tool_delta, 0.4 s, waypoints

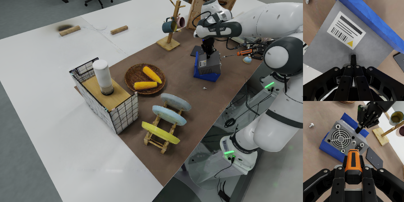R 647 521 749, -82 53 21, -12 -52 84, 25. L 454 609 799, 37 92 -9, -36 23 90, 0. Camera 743, 6 83 55, 100 -8 0

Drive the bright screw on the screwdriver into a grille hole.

R507499506500501496475 L500495508500501499499
